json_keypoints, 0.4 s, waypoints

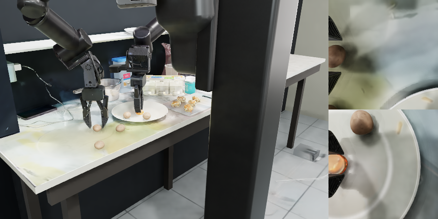R 292 -18 30, 0 0 -100, 57 -82 0, 28. L 282 218 27, -1 0 -100, -71 -70 0, 46. Camera -658 817 517, 64 -68 -36, -73 -69 1
{"right": {"points": [291.6, -18.3, 149.7, 277.8, 1.5, 29.7, 305.6, -38.2, 29.7]}, "left": {"points": [283.0, 218.0, 147.4, 258.7, 195.0, 27.6, 305.4, 241.5, 27.3]}}

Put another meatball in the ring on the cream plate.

{"right": {"points": [289.7, -22.5, 164.1, 269.4, 6.5, 44.0, 310.1, -51.8, 44.1]}, "left": {"points": [282.6, 217.8, 141.9, 265.2, 201.6, 22.0, 298.3, 234.3, 21.8]}}
